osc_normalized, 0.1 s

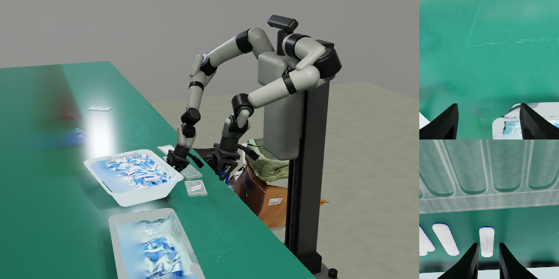R 436 -71 13, 45 2 -89, -3 100 1, 16. L 357 294 160, 26 -1 -97, 7 100 1, 47. Camera 885 1717 839, -31 -89 -34, -95 33 0

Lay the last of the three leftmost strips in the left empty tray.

[0.000, 0.000, 0.000, 0.007, 0.005, 0.000, 0.78, 0.000, 0.000, 0.000, 0.000, 0.000, 0.000, -0.06]
